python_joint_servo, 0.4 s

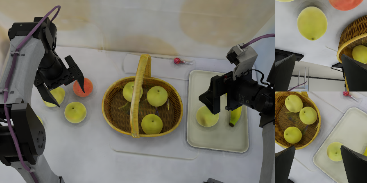R joints -19 67 69 -57 -42 -29, 277 -220 240, 63 49 -60, 48 -85 -19, 84. L joints 3 111 99 -86 7 -30, 306 205 140, -12 -13 -98, 55 -84 4, 84. Camera 3 4 864, 40 -2 -92, -1 -100 2
right.servo_j([-0.336, 1.178, 1.210, -0.989, -0.737, -0.511])
right.gripper.move(0.084)
left.servo_j([0.045, 1.936, 1.733, -1.497, 0.126, -0.522])
left.gripper.move(0.084)

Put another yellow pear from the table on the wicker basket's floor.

right.servo_j([-0.353, 1.171, 1.213, -0.994, -0.774, -0.540])
right.gripper.move(0.085)
left.servo_j([0.050, 1.937, 1.637, -1.429, 0.093, -0.553])
